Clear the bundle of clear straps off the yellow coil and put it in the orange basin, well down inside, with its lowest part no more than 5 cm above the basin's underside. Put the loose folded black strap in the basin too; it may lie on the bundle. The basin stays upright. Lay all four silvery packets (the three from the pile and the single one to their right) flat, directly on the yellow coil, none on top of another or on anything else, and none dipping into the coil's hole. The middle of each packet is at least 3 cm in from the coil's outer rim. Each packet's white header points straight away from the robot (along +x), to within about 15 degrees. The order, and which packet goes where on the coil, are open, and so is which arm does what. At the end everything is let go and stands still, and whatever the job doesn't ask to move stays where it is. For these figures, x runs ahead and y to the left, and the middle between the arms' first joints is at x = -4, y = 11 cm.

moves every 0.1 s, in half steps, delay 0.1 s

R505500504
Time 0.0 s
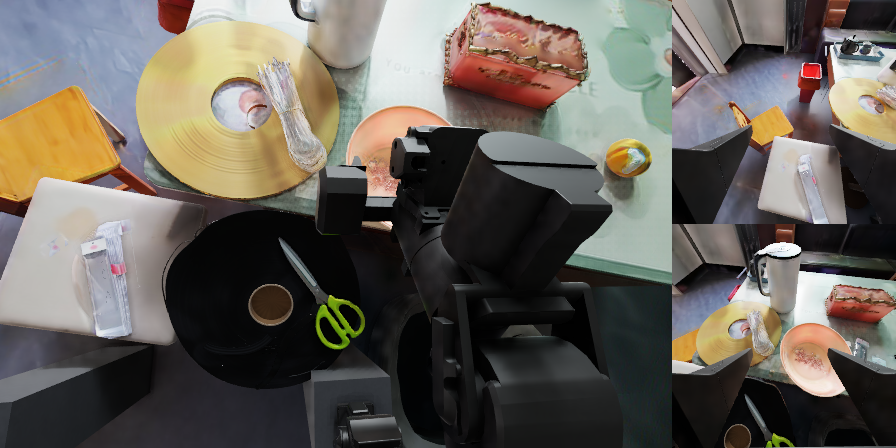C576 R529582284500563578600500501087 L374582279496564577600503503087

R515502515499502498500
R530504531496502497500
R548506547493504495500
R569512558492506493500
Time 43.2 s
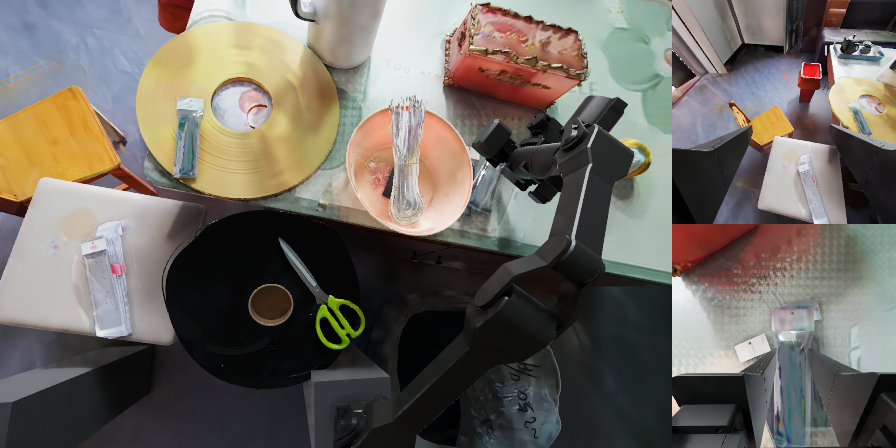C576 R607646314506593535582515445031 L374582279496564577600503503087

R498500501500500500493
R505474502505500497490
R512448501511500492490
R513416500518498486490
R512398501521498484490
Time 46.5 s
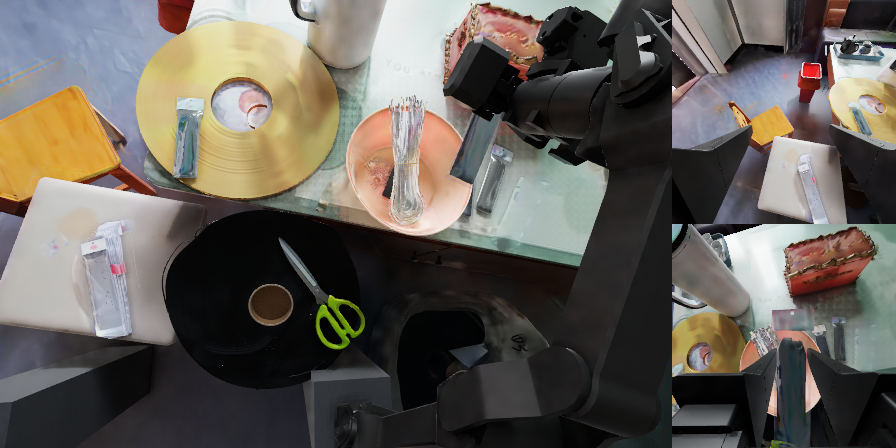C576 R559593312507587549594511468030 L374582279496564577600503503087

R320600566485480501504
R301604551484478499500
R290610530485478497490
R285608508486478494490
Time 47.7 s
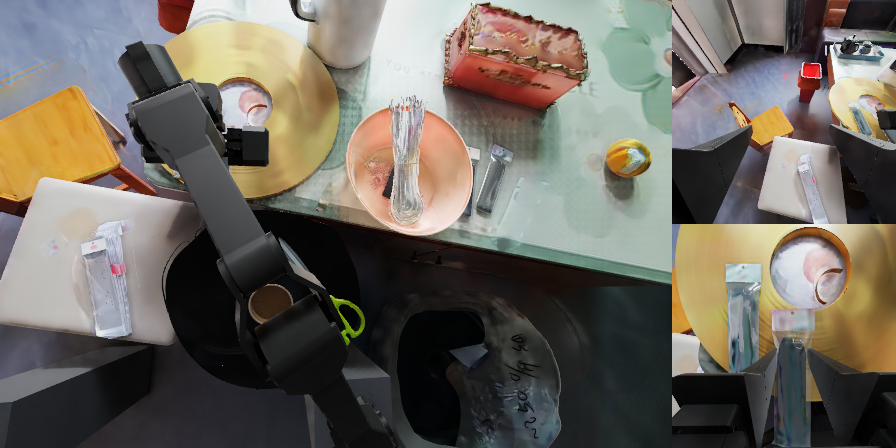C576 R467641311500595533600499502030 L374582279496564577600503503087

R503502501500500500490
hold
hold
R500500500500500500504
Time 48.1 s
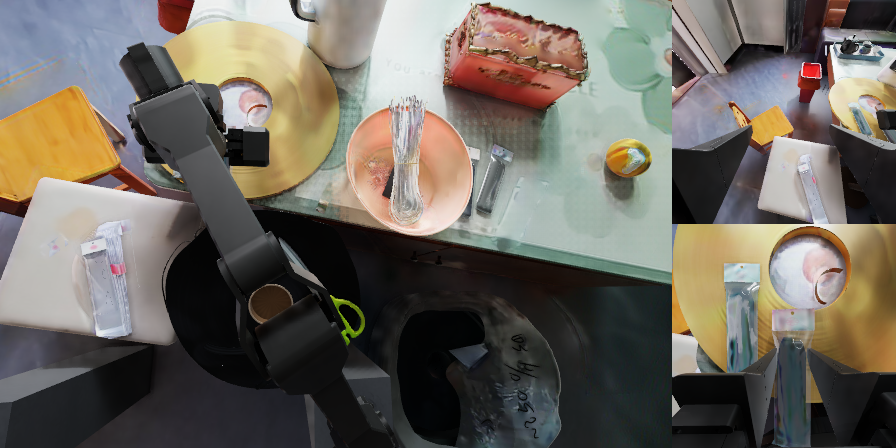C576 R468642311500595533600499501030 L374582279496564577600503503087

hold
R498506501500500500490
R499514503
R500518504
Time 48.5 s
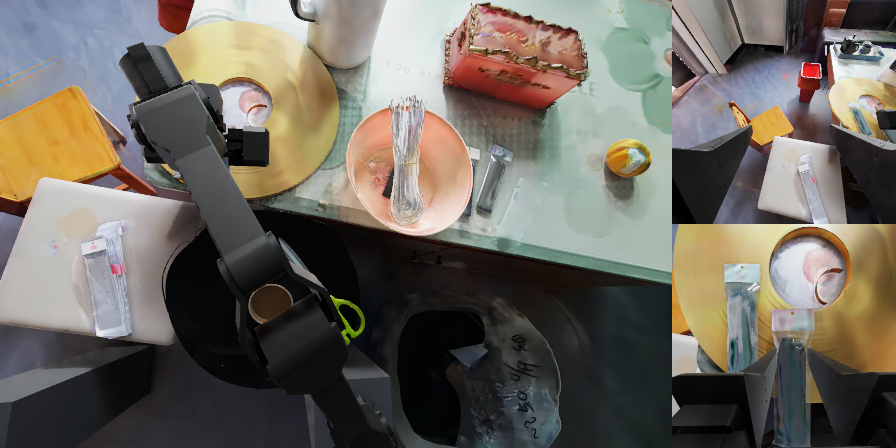C576 R468642311500594533600499501030 L374582279496564577600503503087

R502520504500500500504
R501520502
R501518502500500500490
R500510500500500500519
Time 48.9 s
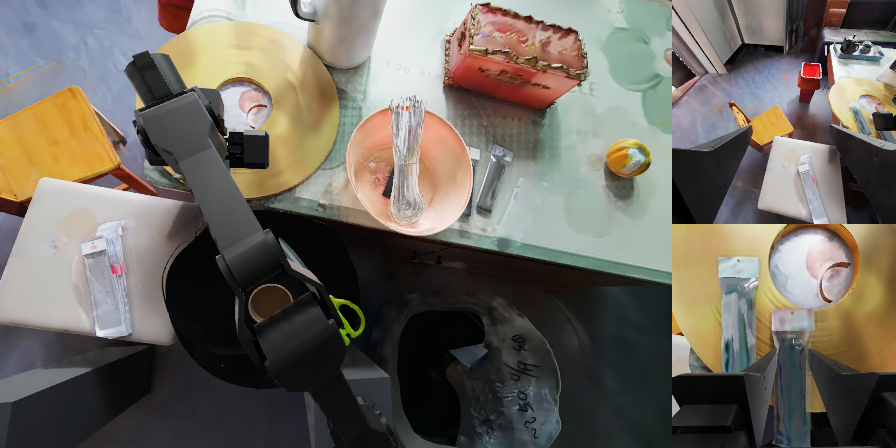C576 R468646312500594533600499501033 L374582279496564577600503503087

R502504499499500498519
R502502499499500498513
hold
R511474499
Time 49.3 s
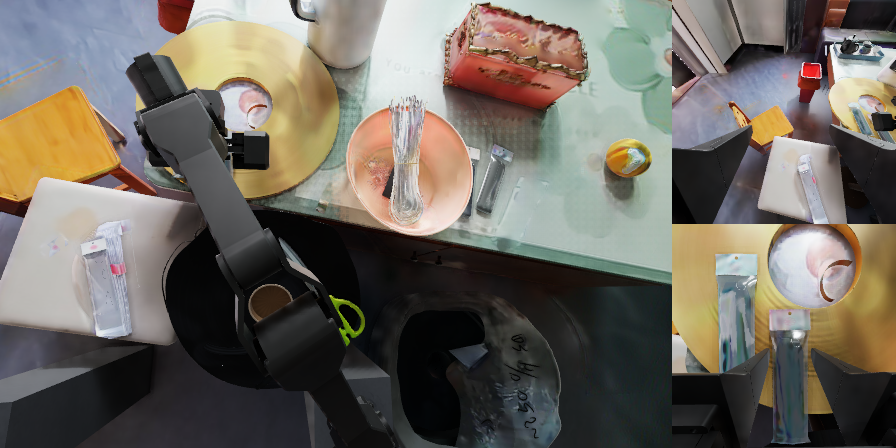C576 R468646311501595533600499502048 L374582279496564577600503503087

R521448498501502502500
R550430501506506503500
R575428501509508504500
R590434500506508503500
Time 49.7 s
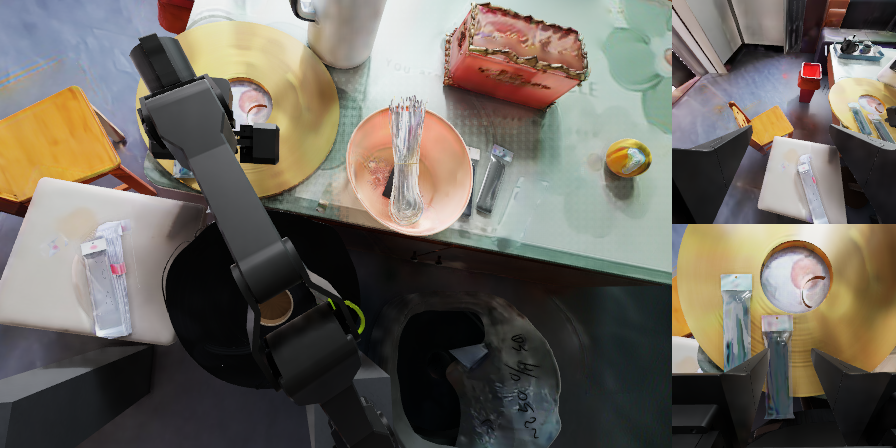C576 R479632312500593536600501497048 L374582279496564577600503503087

R592432499506508503500
R592432499508510502500
R592432499508510502500
R589432498508508502500
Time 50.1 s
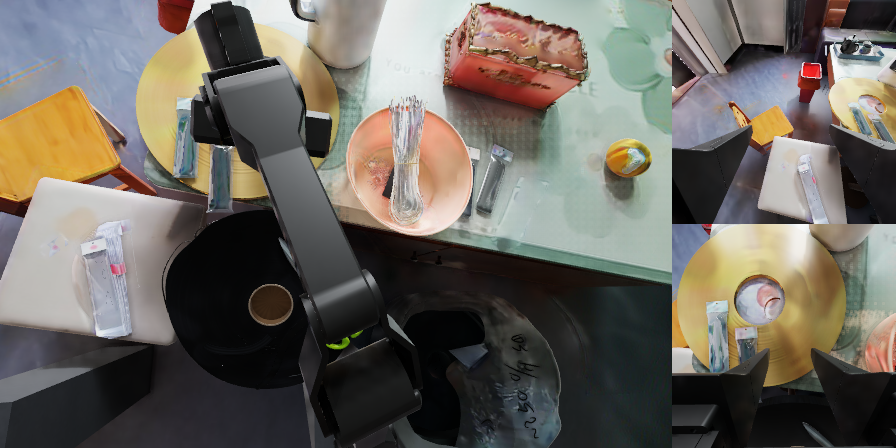C576 R497618312500591541600504491048 L374582279496564577600503503087

R589434498508508502500
R589434498508508502505
R591434497508510502505
R588432496508508502500
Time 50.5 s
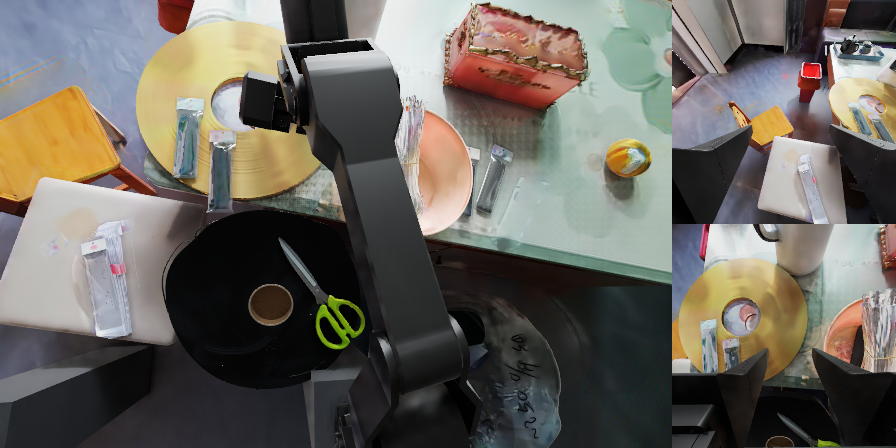C576 R513606312501589546599506486053 L374582279496564577600503503087

R589430498508508502500
R589430498508510502500
R588430496508510502500
R576442498508508502500
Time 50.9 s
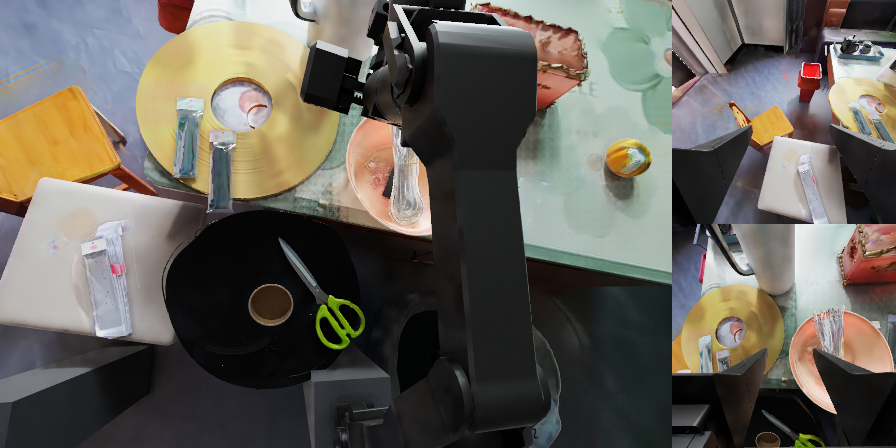C576 R533591312503586552597510479053 L374582279496564577600503503087

R561452499505506502500
R531476499
R511494499
hold
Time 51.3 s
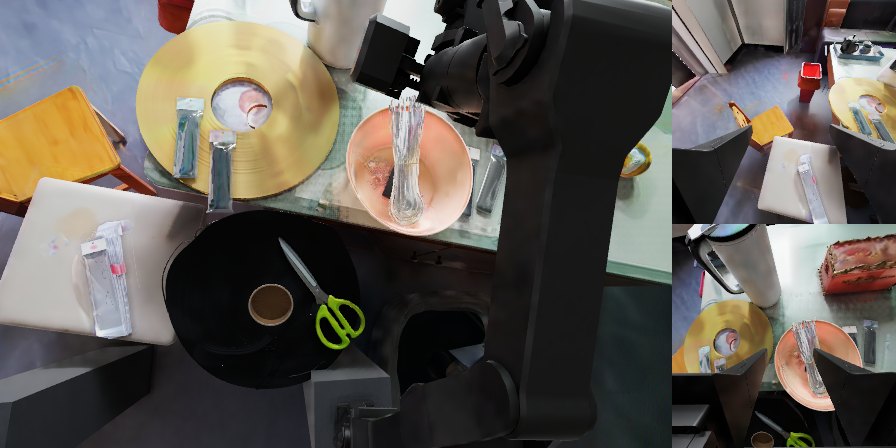C576 R539586312503585553597511477053 L374582279496564577600503503087

hold
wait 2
R516512509
R566546531496506500500
R634592549492512502500
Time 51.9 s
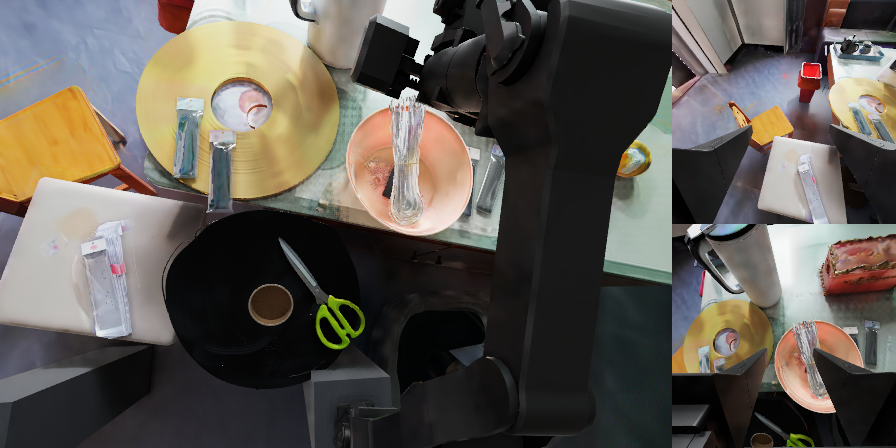C576 R543589314503585552597511476053 L374582279496564577600503503087

R694632549488516504500
R729660530488518507500
R739670498490520507500
R723664468493518508500
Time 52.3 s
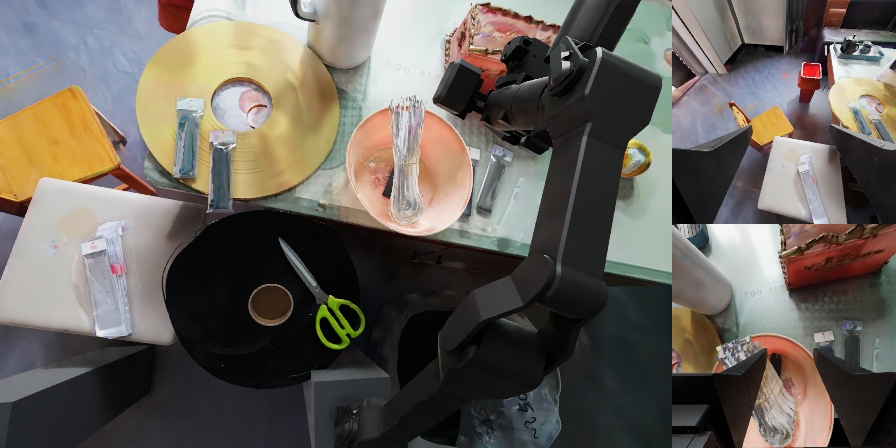C576 R591625318506590544591513461053 L374582279496564577600503503087

R679636453495514507500
R607586463498508505500
R540532486
R506504499
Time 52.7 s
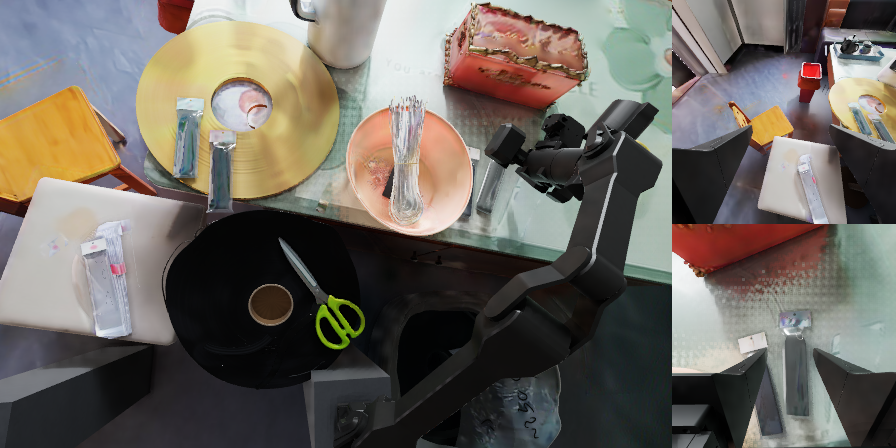C576 R611640312505591542589516456053 L374582279496564577600503503087

hold
hold
hold
hold
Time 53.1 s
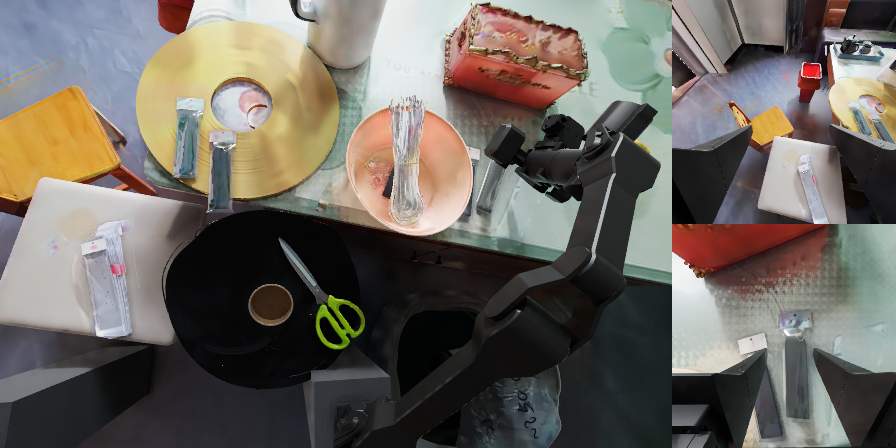C576 R610640312505590542589516457053 L374582279496564577600503503087

hold
R504510503
R506520506498498501500
R506526506496496502500
R507528505
R505526504
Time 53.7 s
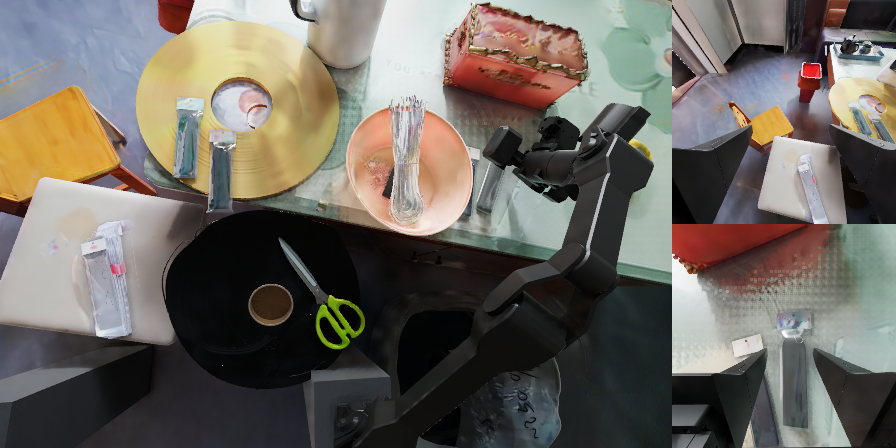C576 R611644313503591542589516458053 L374582279496564577600503503087

R505528504
R502522504
R501516502
R500508500500498500470
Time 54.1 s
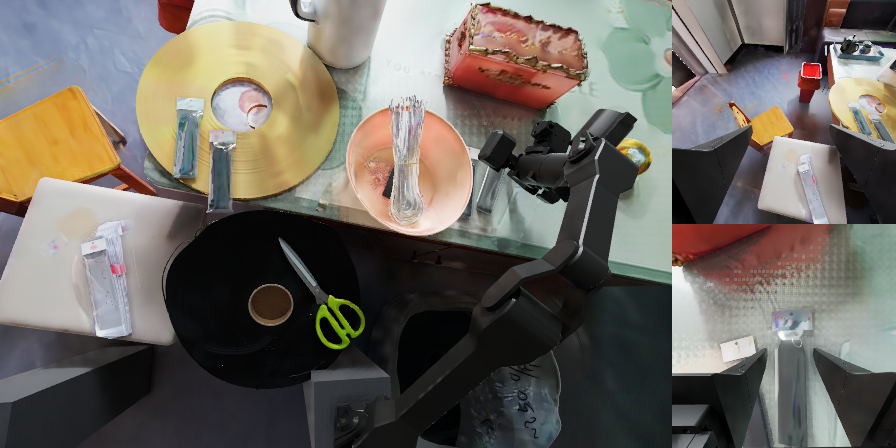C576 R612649314503591541589516458045 L374582279496564577600503503087

R500504500500498500470
R500500500500500500485
R500502500498500501493
R500500500498500501493
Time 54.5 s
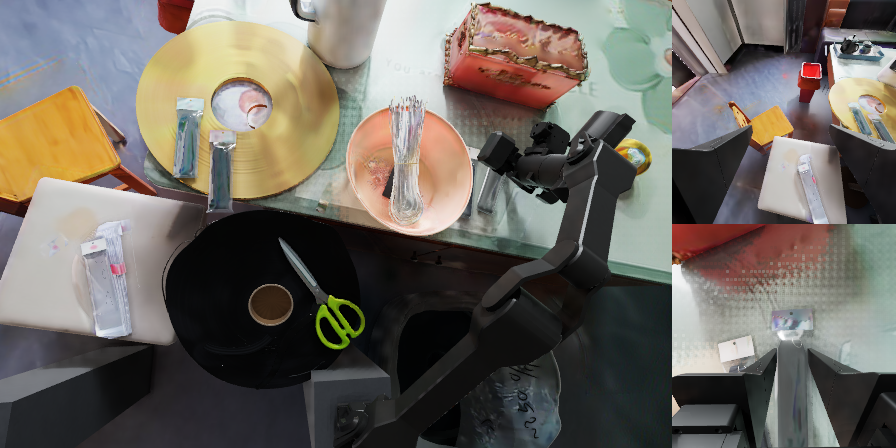C576 R612649314503591541590516459030 L374582279496564577600503503087

R500498500500500500493
R497472499504500498490
R496442497506500494490
R485412497510498493490
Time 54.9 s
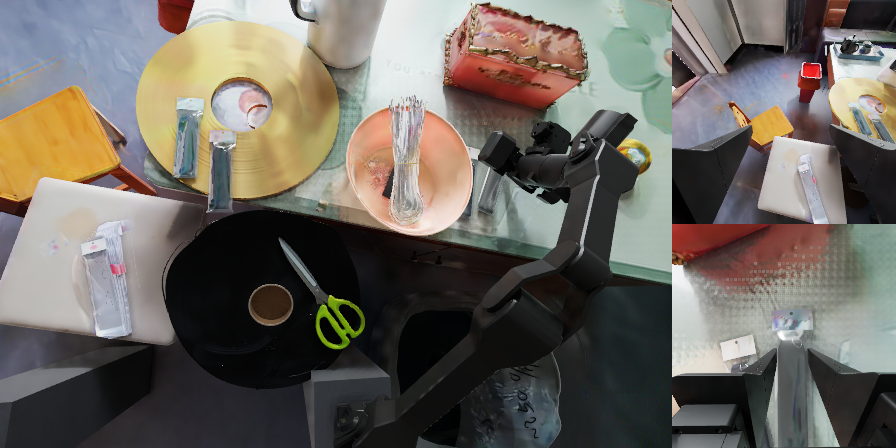C576 R611642313505590544590515459030 L374582279496564577600503503087

R473394496511496492490
R456398489508496494504
R443402487506494494500
R429414486504494495490
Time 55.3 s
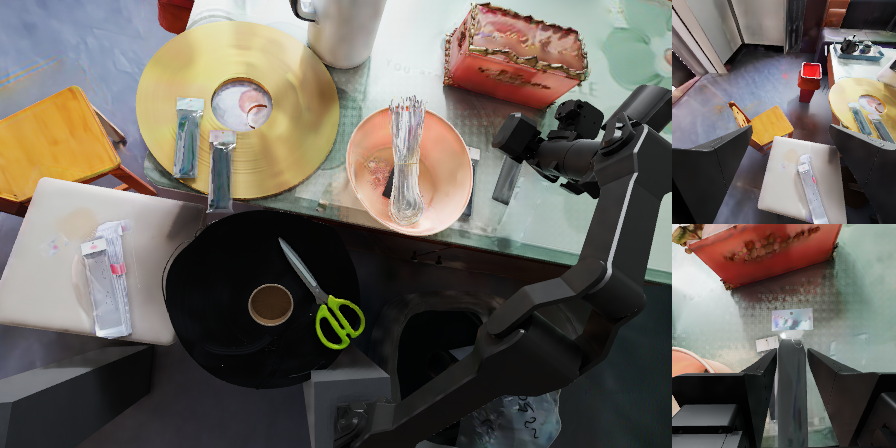C576 R602622312507587549592513463030 L374582279496564577600503503087

R422420485503492496490
R417422485500492496490
R417422485500492496504
R419424484501492497500
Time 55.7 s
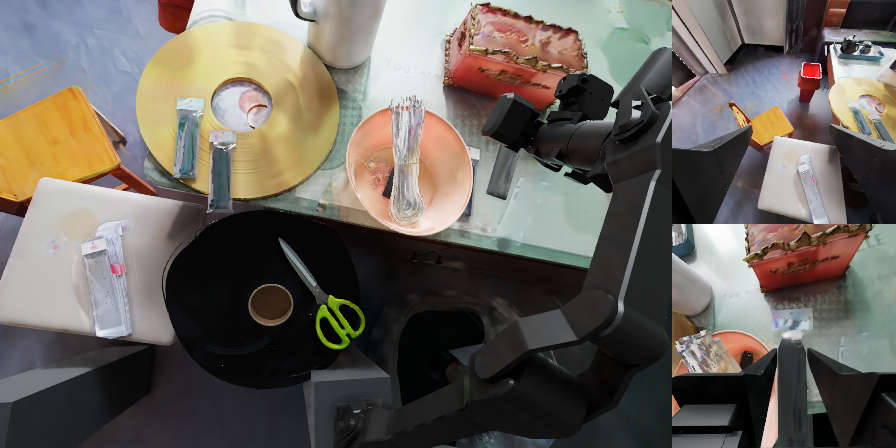C576 R588607310507586550594511468030 L374582279496564577600503503087

R420424481501494497490
R418424482501492497490
R416422483501492497490
R429434486501494497504
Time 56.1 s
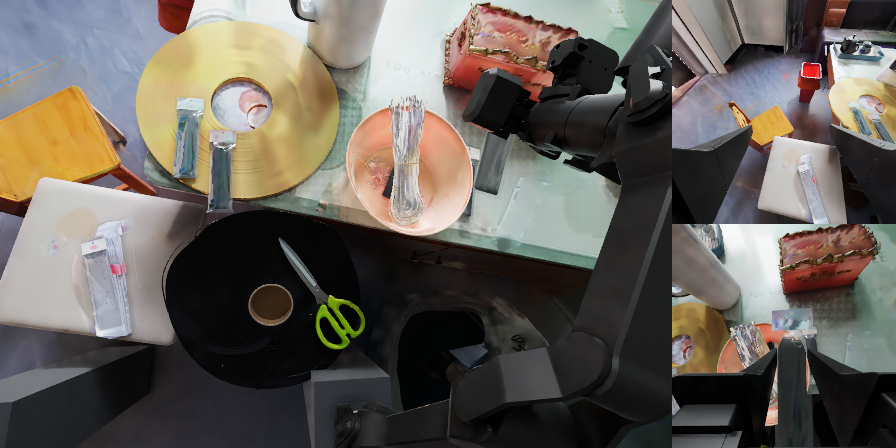C576 R571592307505586551596509474030 L374582279496564577600503503087

R443444487501496497500
R471470493500498500490
R491490496
hold
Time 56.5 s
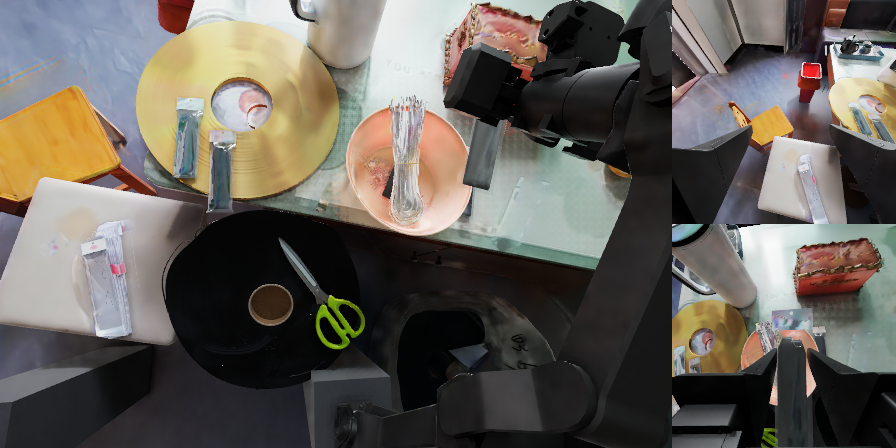C576 R564585305505586551597509476030 L374582279496564577600503503087

R501500502500500500504
hold
R500498500500500500490
hold
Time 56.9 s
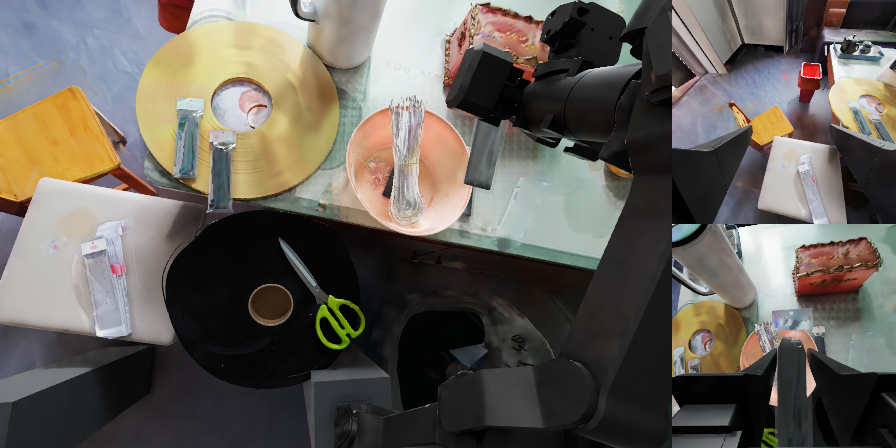C576 R564585305505586551597509475030 L374582279496564577600503503087

hold
R500502500500500500504
hold
R500500500500500500490
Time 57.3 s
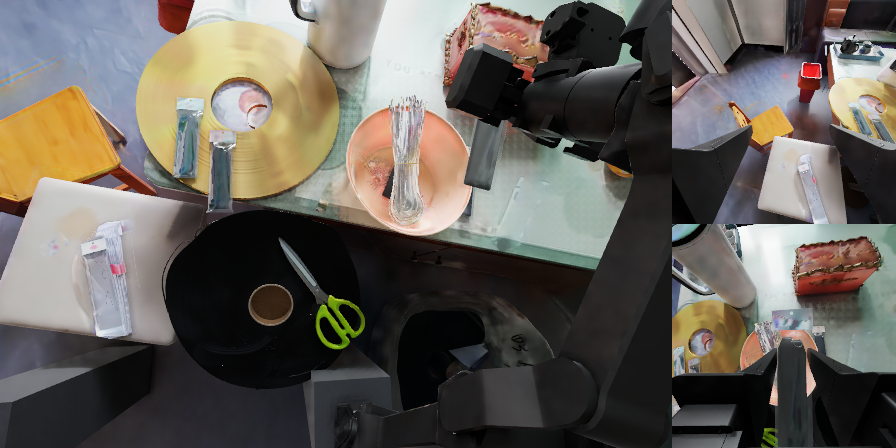C576 R565585306505586551597509475030 L374582279496564577600503503087

R490506507
R459530529497494499490
R416564551493490499504
R376594566489488501500
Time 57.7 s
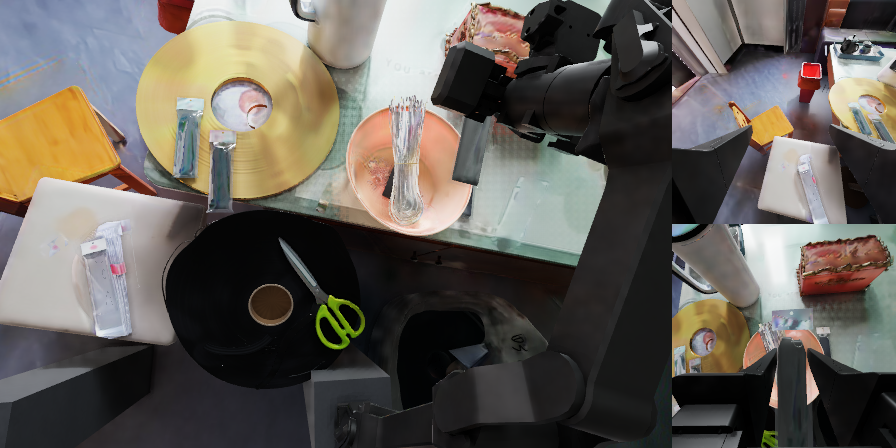C576 R553593312503587549598508480030 L374582279496564577600503503087

R338618566488484499490
R310632551487482498490
R294642526488482495490
R296638500490484494504
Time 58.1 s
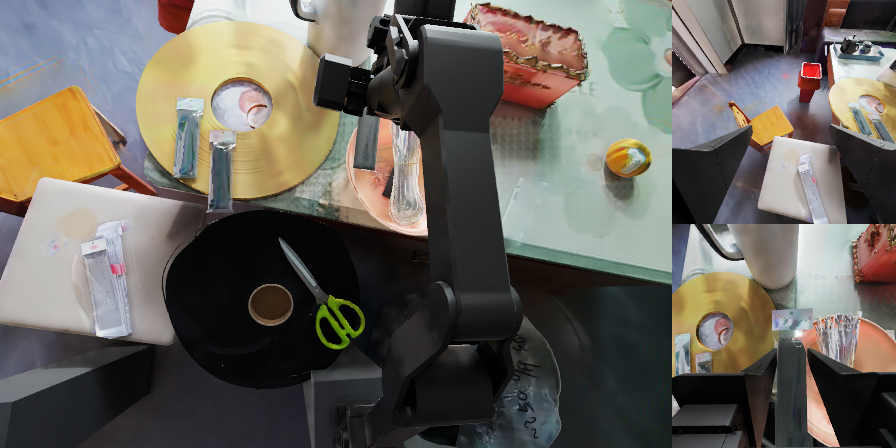C576 R520616320500591542599505490030 L374582279496564577600503503087

R311632476492484493500
R339612461496486493490
R381586459497488495490
R432552470498494496490
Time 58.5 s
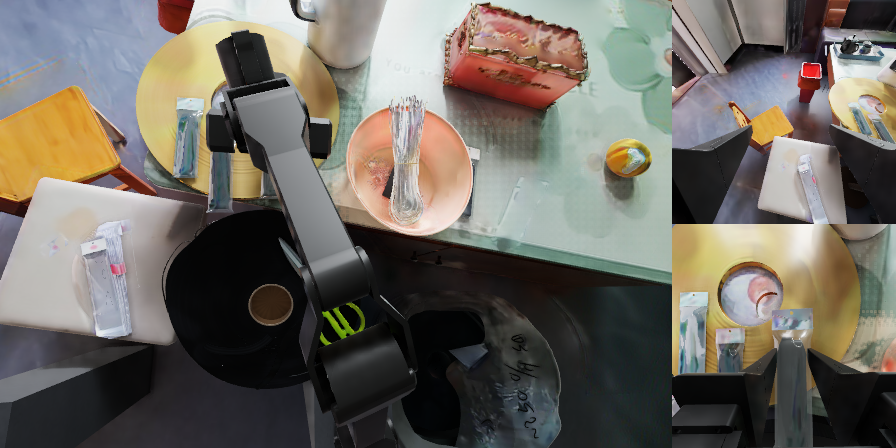C576 R485640312500592539600500501030 L374582279496564577600503503087

R477520487499498498504
R498504496
R503502501500500500490
hold
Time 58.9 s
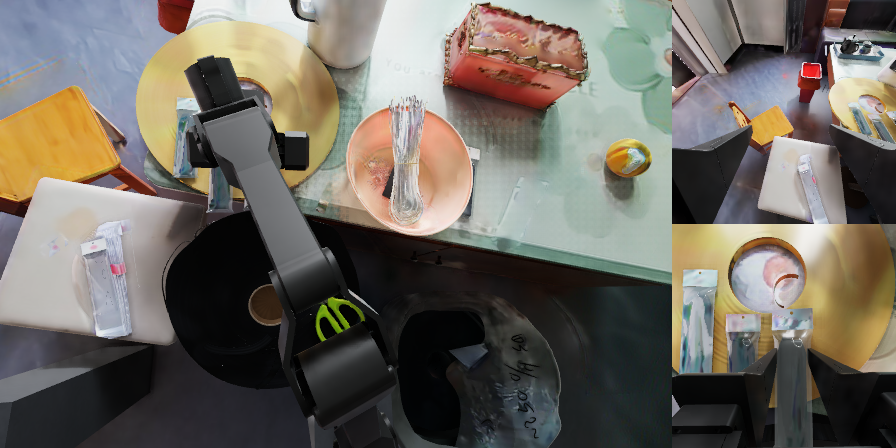C576 R484641312500592539600499501030 L374582279496564577600503503087

hold
R499500498500500500504
hold
R500500500500500500490
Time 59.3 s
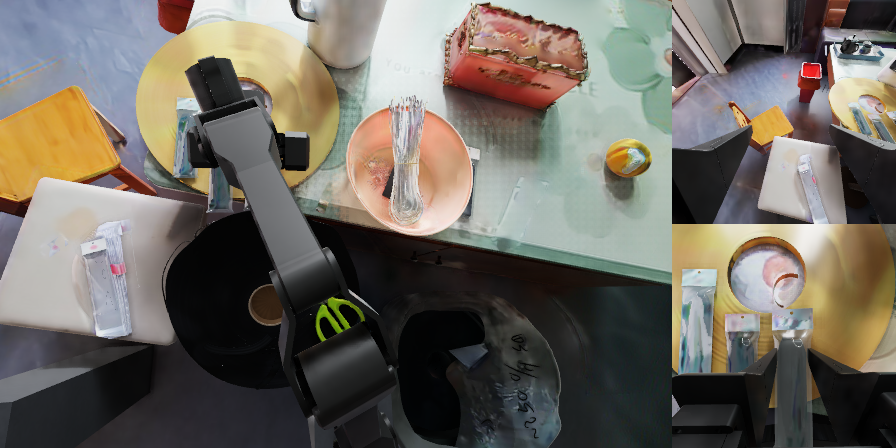C576 R484642312500592539600499501030 L374582279496564577600503503087

hold
hold
R500508500500500500504
R499516503
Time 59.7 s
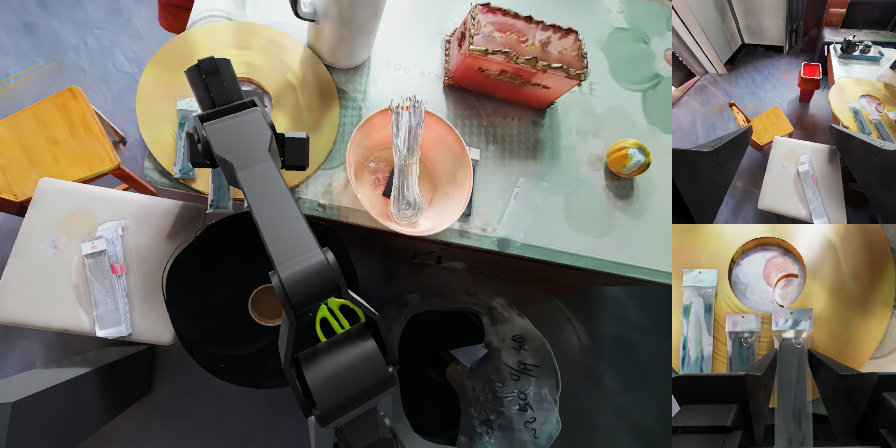C576 R484642312500592539600499501030 L374582279496564577600503503087

R500518504500500500490
R500518504
R500518500
R500516500500500500504
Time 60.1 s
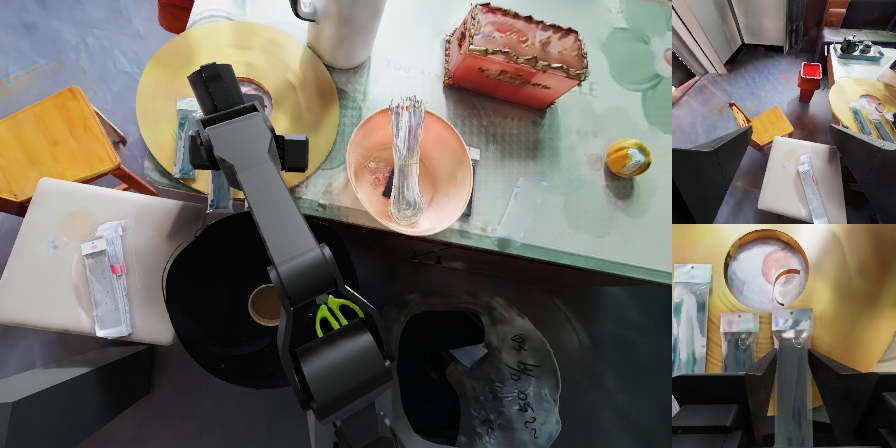C576 R484645312500592539600499501030 L374582279496564577600503503087

R500508500500500500519
R500504500500500500519
R502504499500500500511
R500500500
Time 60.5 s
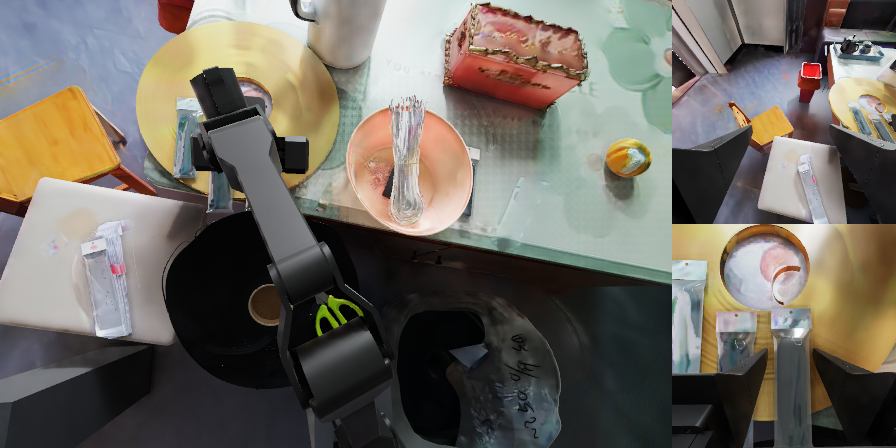C576 R484646312500592539600499501047 L374582279496564577600503503087

R510472497498504501500
R518446495499506503500
R549432494498514510494
R573430493499522514494
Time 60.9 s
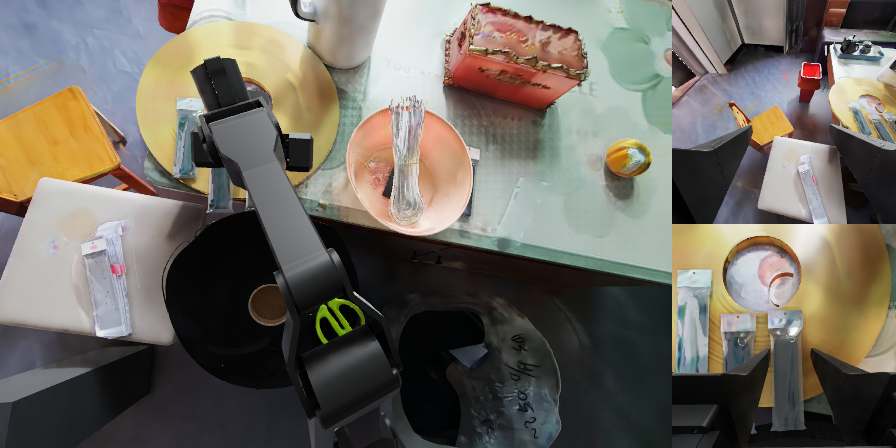C576 R488638312500592539600501497043 L374582279496564577600503503087

R589432489497528515491
R589434489497528515500
R586434488498526517492
R588434487500526518500
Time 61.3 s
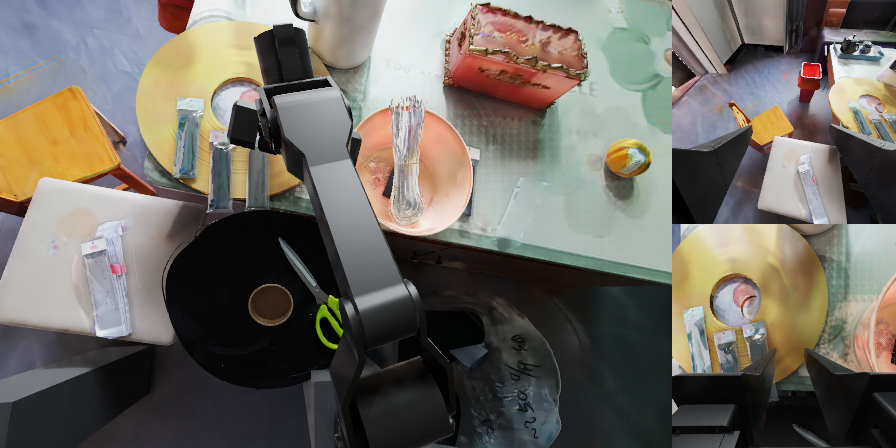C576 R506624310497593537597512478030 L374582279496564577600503503087

R589432489500526518493
R587432490500526518500
R586432488502526517492
R585432489504526516495
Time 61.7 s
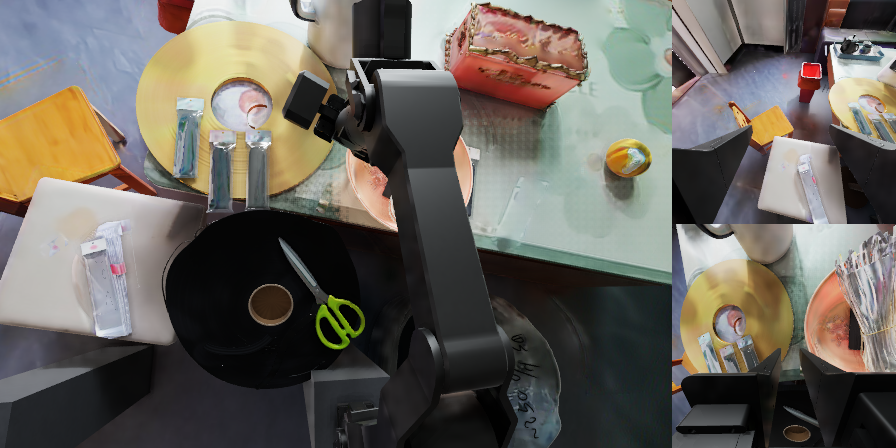C576 R525609308493592540587525458016 L374582279496564577600503503087

R585432489504526516493
R586432488504526516500
R586432488506526515500
R585432489506526515500
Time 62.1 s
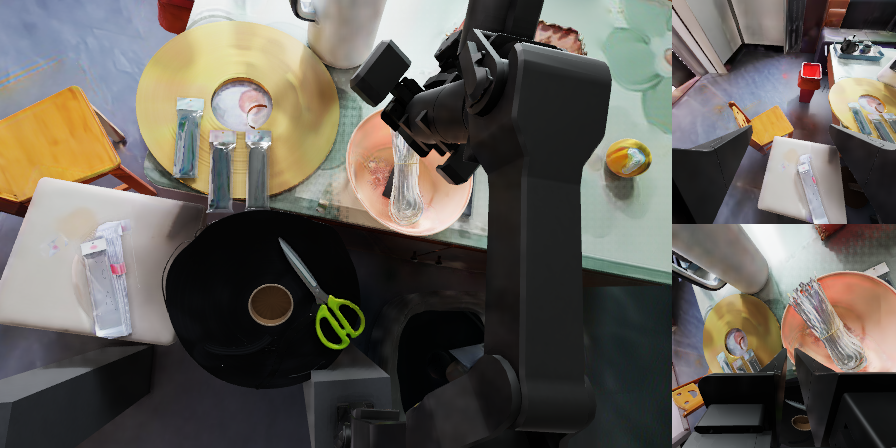C576 R541596306491590544577534446011 L374582279496564577600503503087

R572444491505522513489
R562452492506518511490
R530474497504510507500
R511492499
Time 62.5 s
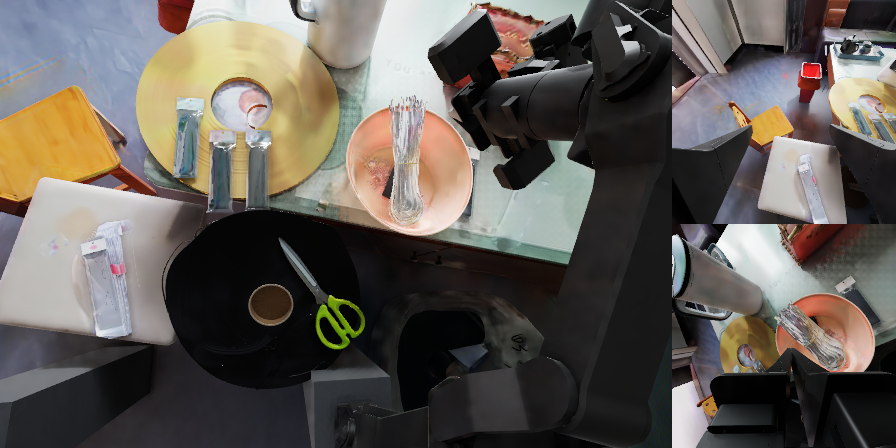C576 R553587305491587548566542438000 L374582279496564577600503503087

hold
hold
hold
hold
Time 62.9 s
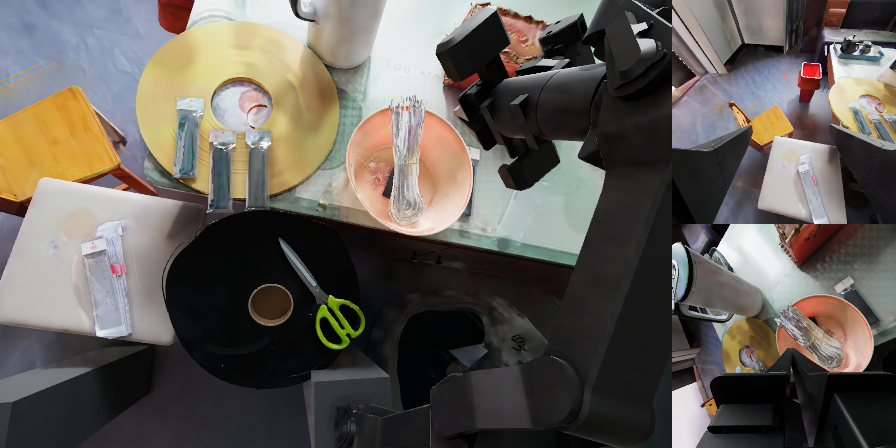C576 R553587305490587548566542438000 L374582279496564577600503503087

R516520505496502502500
R564568514487512509500
R619626516477524521500
R658668502472530528500
R662680482473532535500
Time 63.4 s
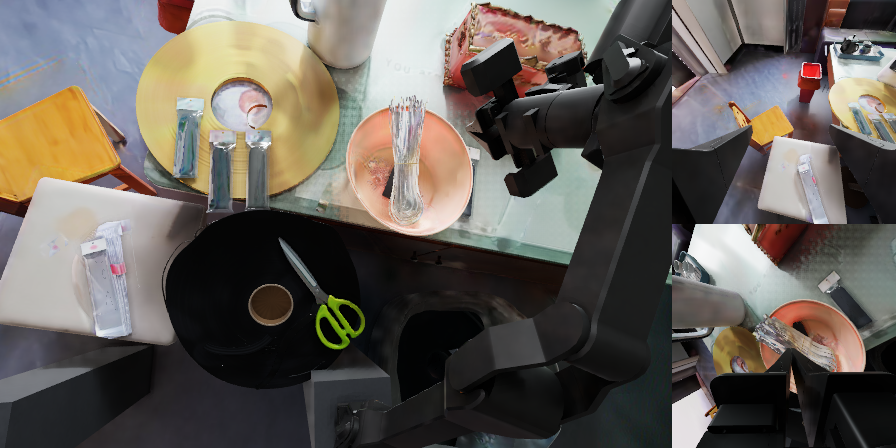C576 R577613306483592536548539421000 L374582279496564577600503503087

R636658466480528531500
R584604471488520520500
R534542487496508509500
R502506499
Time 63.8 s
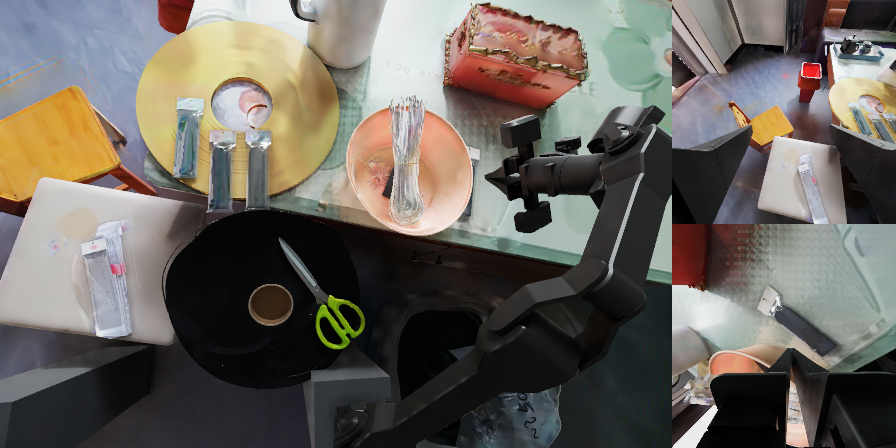C576 R592632301476592531533538414000 L374582279496564577600503503087

hold
hold
hold
hold
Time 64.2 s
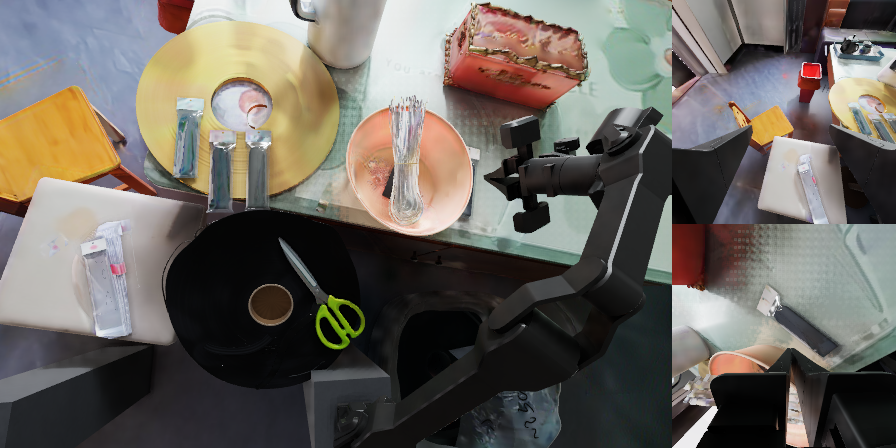C576 R591631302475592531533538414000 L374582279496564577600503503087

hold
R501508502494506501500
R499520503488514504500
R497528504486520507500
R498530505489522508500
R500520504492516506500
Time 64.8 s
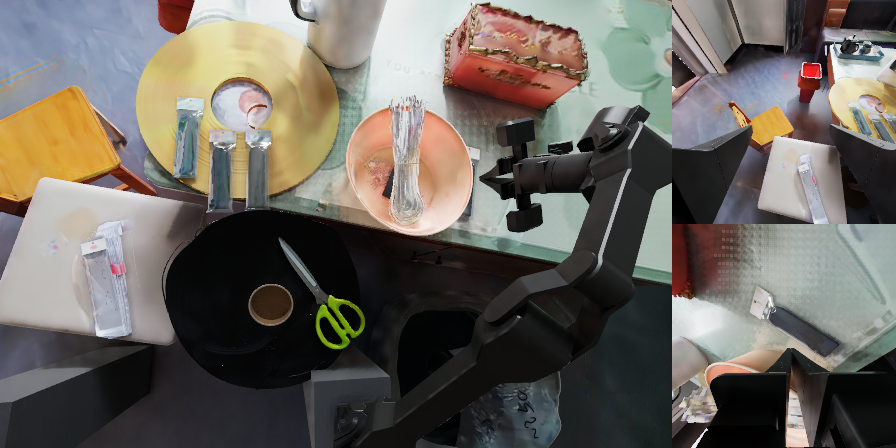C576 R591636302475593527520532407000 L374582279496564577600503503087

R499520503492514506500
R499524503492516506500
R500520504494512506500
R499520503496508505500
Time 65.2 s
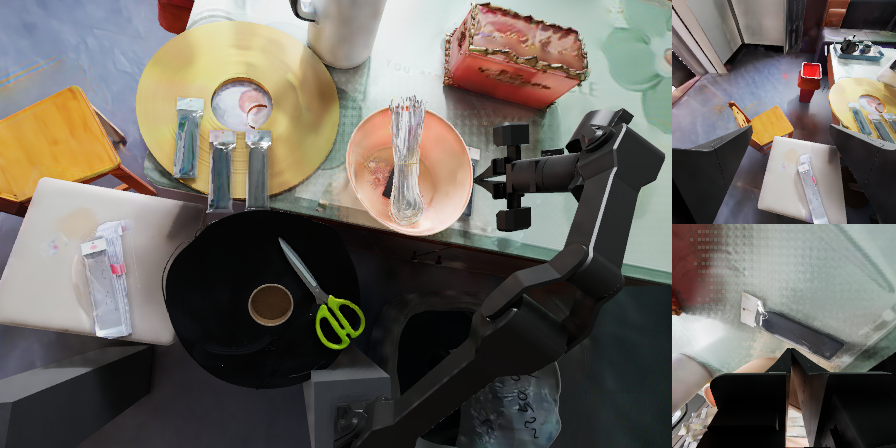C576 R591640303475594525510528405000 L374582279496564577600503503087

R501526502495504503500
R501520502495504503500
R501520502
R501526502496500502500
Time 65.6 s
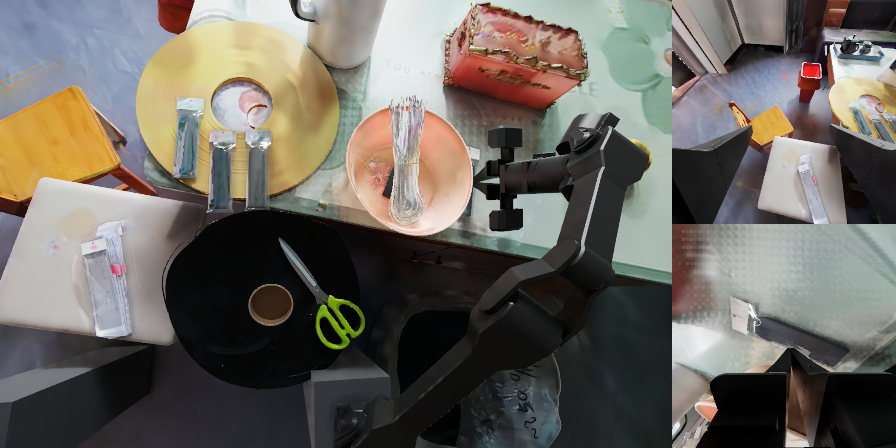C576 R591645303474594523508526404000 L374582279496564577600503503087

R500522500
R500514500
R502512499
R510510497500494496500
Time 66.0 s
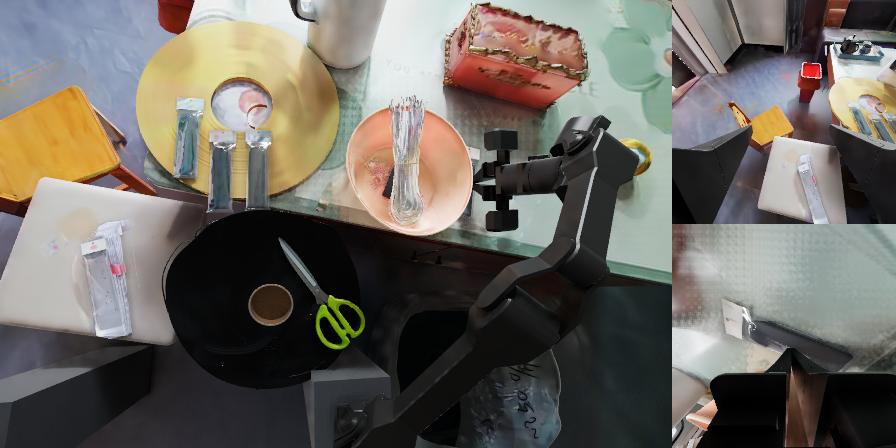C576 R591646303473594523508526404000 L374582279496564577600503503087

R521508493502488490500
R528506492501482486500
R532508492501482484500
R520506494499490489500
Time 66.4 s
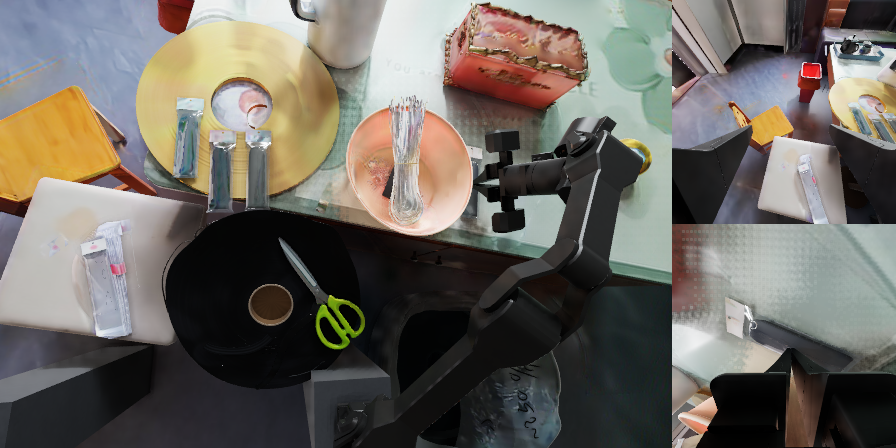C576 R595647303479595523520527406000 L374582279496564577600503503087

R521506493500490491500
R528506492501488488500
R520508491498490492500
R522508491498490492500
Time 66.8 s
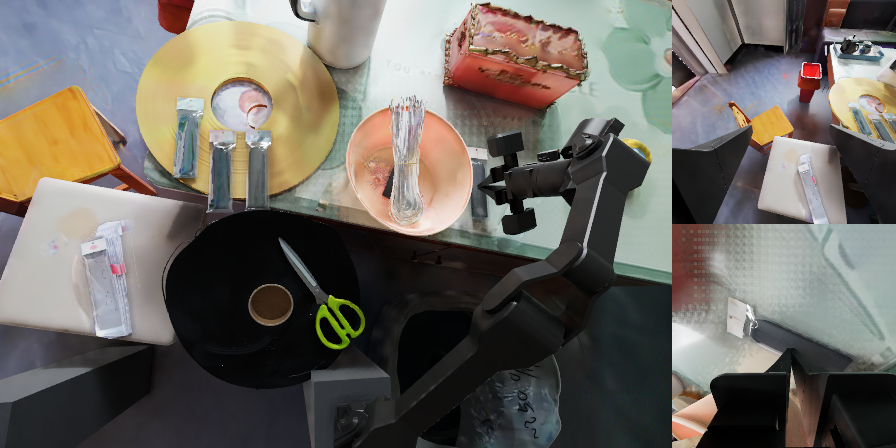C576 R599647302484596523530527408000 L374582279496564577600503503087

R526506493501486488500
R521506493500490491500
R521508493500490491500
R527506490500488491500
